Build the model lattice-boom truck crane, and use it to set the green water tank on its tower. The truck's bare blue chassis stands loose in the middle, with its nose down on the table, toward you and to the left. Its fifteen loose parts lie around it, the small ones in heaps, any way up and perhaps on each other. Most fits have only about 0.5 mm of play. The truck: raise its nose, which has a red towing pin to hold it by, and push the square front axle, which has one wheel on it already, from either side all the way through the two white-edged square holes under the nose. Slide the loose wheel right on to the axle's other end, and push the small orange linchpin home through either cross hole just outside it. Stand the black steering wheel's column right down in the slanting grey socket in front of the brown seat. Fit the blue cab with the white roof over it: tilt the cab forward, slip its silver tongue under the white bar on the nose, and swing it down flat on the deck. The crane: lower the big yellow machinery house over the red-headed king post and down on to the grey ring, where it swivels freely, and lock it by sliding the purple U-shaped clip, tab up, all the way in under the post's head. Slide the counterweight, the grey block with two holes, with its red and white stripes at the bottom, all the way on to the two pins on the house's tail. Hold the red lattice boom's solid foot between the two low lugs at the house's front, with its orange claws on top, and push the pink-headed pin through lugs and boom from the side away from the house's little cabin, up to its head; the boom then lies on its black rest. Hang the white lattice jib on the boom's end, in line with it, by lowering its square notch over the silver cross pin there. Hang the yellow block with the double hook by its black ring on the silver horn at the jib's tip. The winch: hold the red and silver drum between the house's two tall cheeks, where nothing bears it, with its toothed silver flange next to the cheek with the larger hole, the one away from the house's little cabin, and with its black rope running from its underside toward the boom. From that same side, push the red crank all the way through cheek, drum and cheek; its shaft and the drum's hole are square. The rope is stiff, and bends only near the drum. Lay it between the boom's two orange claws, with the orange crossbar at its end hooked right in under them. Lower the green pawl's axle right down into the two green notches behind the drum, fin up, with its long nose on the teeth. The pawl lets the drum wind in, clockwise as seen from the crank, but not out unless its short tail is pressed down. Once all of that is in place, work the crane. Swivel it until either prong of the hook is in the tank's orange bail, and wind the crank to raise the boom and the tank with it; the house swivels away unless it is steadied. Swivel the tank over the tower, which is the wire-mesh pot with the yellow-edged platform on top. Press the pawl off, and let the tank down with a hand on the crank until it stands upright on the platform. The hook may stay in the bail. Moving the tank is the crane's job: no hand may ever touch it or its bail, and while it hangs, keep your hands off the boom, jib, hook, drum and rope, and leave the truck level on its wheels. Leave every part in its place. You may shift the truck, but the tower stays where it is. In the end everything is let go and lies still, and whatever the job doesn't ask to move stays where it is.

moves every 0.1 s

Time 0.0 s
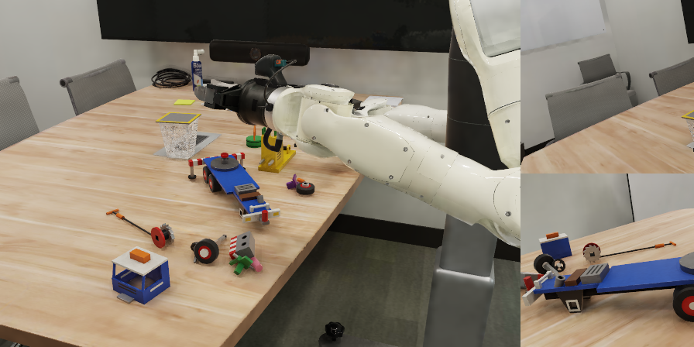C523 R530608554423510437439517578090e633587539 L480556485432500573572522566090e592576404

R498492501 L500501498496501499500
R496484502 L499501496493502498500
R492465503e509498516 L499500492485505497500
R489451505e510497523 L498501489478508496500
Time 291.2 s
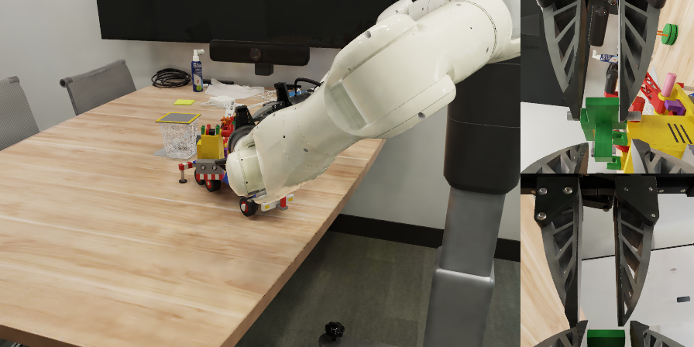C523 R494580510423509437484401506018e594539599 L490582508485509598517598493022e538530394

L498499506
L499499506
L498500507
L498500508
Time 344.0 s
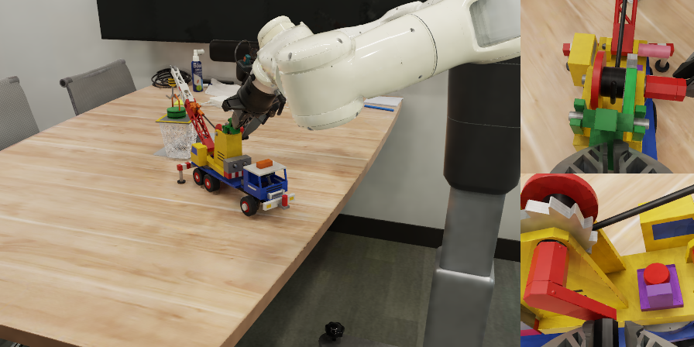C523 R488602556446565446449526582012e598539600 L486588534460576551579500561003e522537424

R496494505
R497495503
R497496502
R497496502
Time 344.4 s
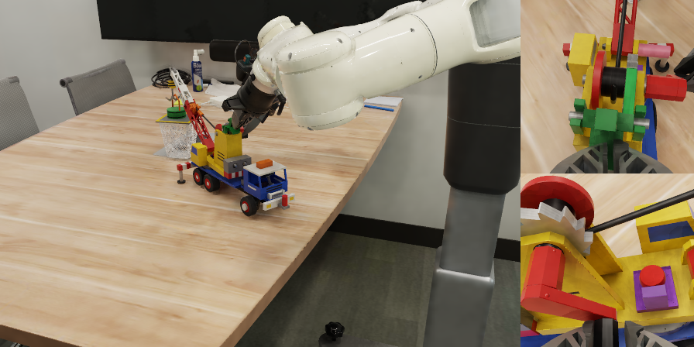C523 R488602557446565446449526582012e598539600 L486588534460576551579500561003e522537424

R497496502
R498497501
R498497501
R498497501
R498497501
R498497501
R499498501
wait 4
L499495499
L499490499
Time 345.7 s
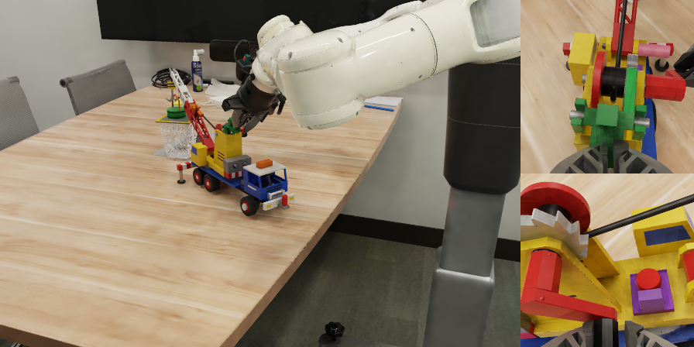C523 R488601557445565446449526582012e598539601 L486587533461577551579500561003e522536424

L499485498
L501484498
R499499500 L504479493
R498498500 L508475489
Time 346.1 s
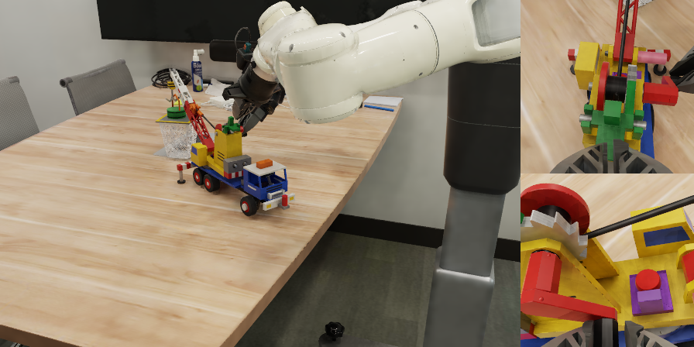C523 R487601558445564447449525582012e598539601 L488581531461577550579500562003e522533422

R498498500 L509473487
R498498500 L510474488
R498498500 L510474488500500500528e502482487
R498497500 L510474487500500500528e502481487
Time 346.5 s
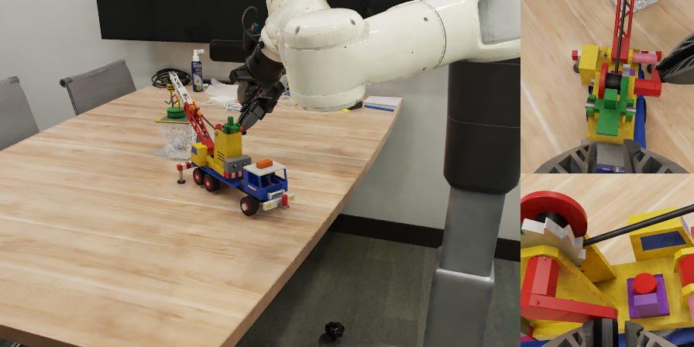C523 R487600558445564447449525582012e597539601 L492570526461577551579499562021e522528417

R499499500500500499514 L505484492500500501516
R499500499500500499511 L502495498
R500501498500500500507
R501502497
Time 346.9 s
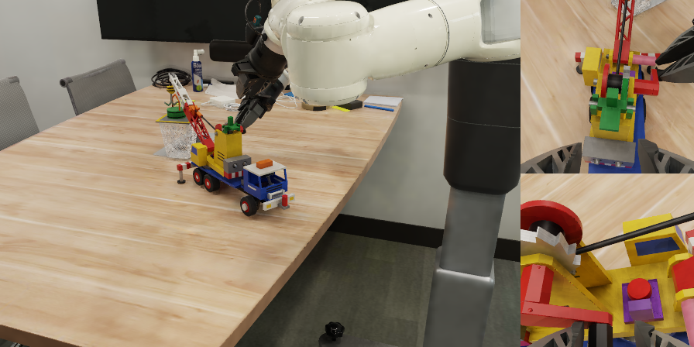C523 R486599559445564447450525583022e597538601 L493568525461577551579499562030e523526415

R502502497
R502502499
R502501499
hold
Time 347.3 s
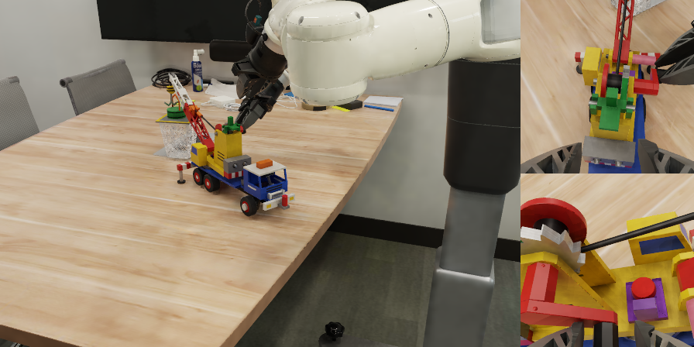C523 R486599558445564447450525583022e598538601 L493568525461577551579500562030e523526415

R509491508
R517482516
R510485514
R508485510
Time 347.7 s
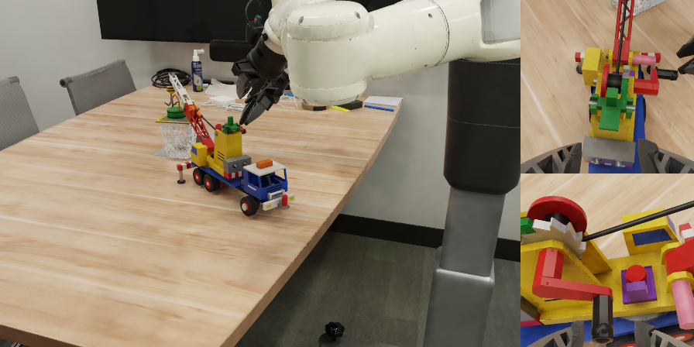C523 R491595562446565447450526583022e602535603 L493568525461577551579500562030e523526415

R512484510
R511483514 Le500493499
R506490507 Le500492499
R505492505
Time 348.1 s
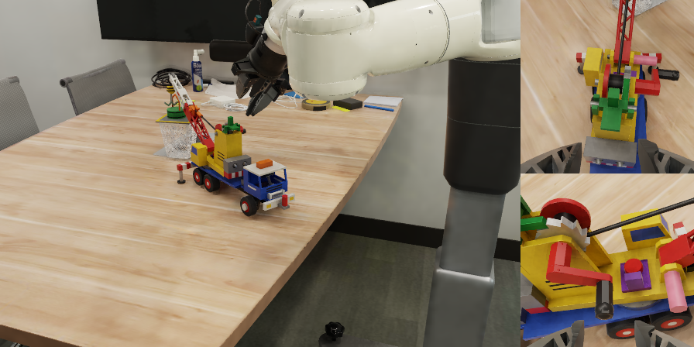C523 R495590566445565447450526583022e606533605 L492568524460577550579500562030e522525415

R506491505
R505490507
R504492505
R503493504
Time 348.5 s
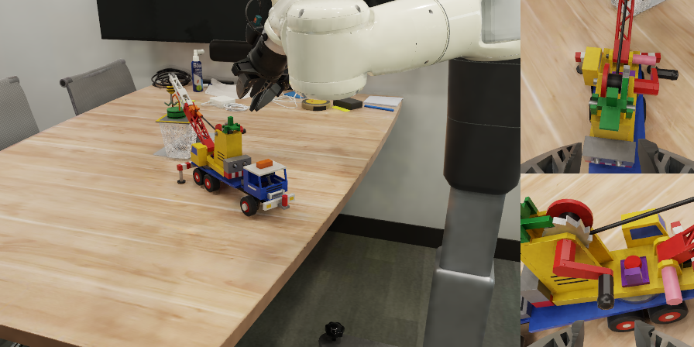C523 R497587568446565447450526583022e609532606 L493568525461577551579500562030e522524415

R502494504
R502494504
R503495504 Le500492499
R502495503 Le500492499
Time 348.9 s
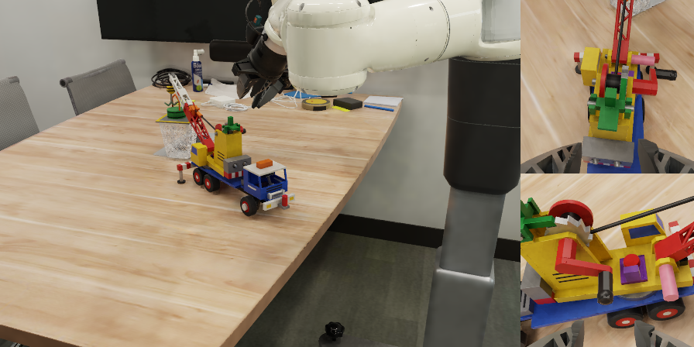C523 R498586570445565447450526583022e610531606 L493568525461577551579499562030e522523415

R502495502
R501496501
R500498501
hold
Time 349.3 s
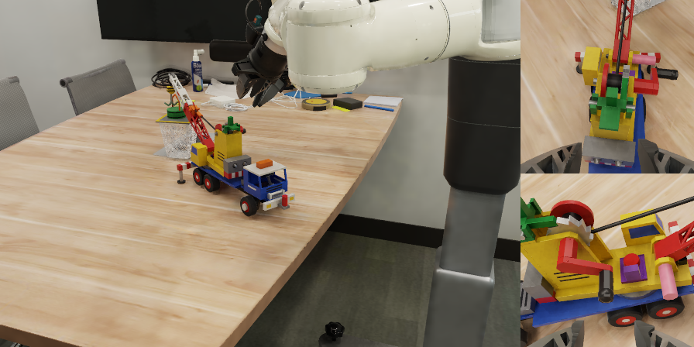C523 R499585570445565447450526583022e611530607 L493568524461577551579500562030e522523415

R499498501
R499498501
hold
hold
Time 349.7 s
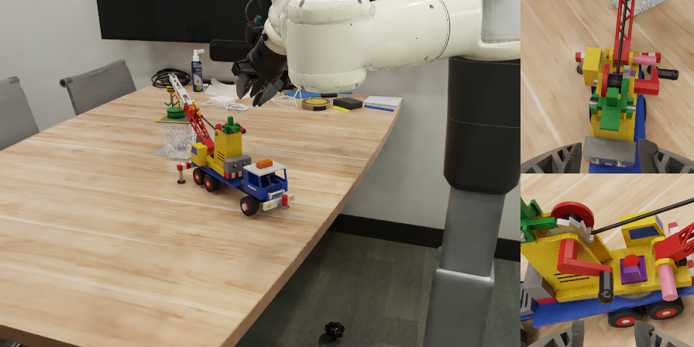C523 R499585570445565447450526582022e611530607 L493568524461577551579500562030e522522415

hold
hold
hold
hold
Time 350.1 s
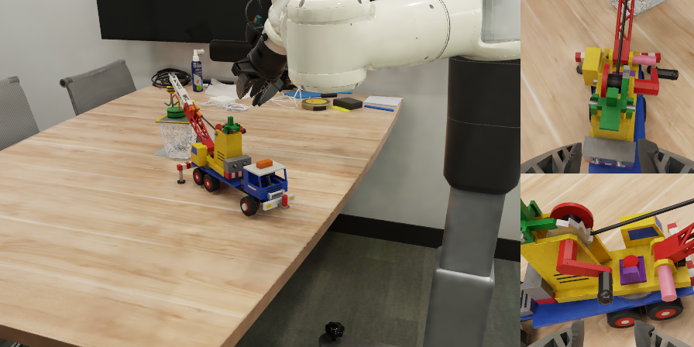C523 R499585570445564447450526583022e611530607 L493568524461577551579500562030e522522415

hold
hold
hold
hold
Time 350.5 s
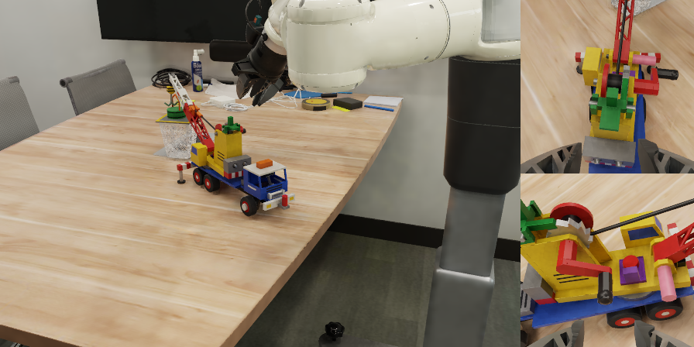C523 R499585570445564447450525583022e611530607 L493568524461577551579500562030e522522415

hold
hold
hold
hold
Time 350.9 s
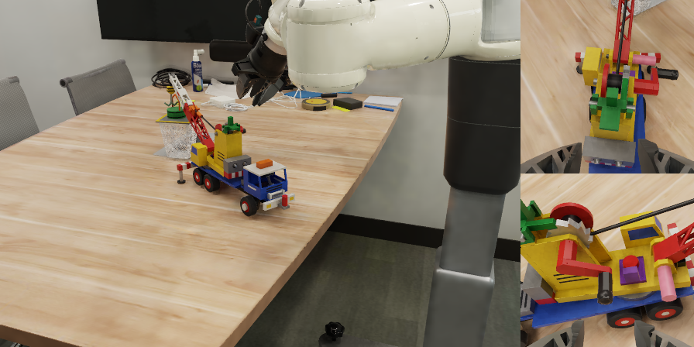C523 R499585570445564447450525583022e611530607 L493568524461577551579500562030e522522415

done
